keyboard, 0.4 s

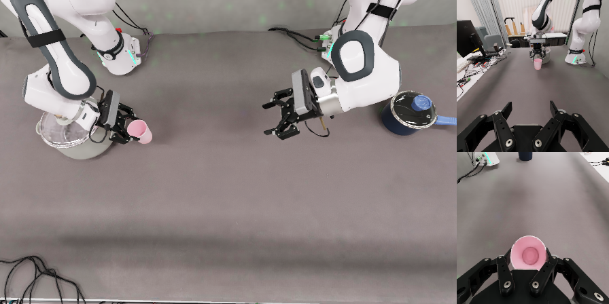R -377 808 392, 58 81 1, 1 0 -100, 76. L 83 666 349, -82 57 0, 1 0 100, 88. Camera 935, -4 94 35, 100 4 0

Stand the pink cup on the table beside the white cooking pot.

R> a6 f24 w2 x40
